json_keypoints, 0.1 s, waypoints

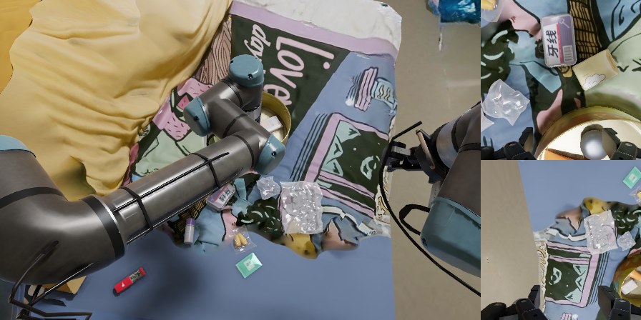R 471 -328 388, 32 -4 -95, 14 99 1, 68. L 648 0 97, 0 -1 -100, 47 88 0, 80. Camera 140 -76 914, 49 9 -86, 18 -98 0
{"right": {"points": [432.8, -323.4, 501.2, 465.2, -371.6, 387.2, 477.1, -284.0, 387.8]}, "left": {"points": [647.2, 0.8, 216.7, 671.2, 44.1, 96.6, 624.1, -43.9, 96.8]}}

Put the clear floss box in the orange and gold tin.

{"right": {"points": [433.6, -323.3, 501.0, 465.1, -371.4, 386.7, 477.1, -283.6, 387.4]}, "left": {"points": [559.2, 37.0, 178.9, 578.7, 82.1, 58.6, 539.4, -9.8, 59.3]}}
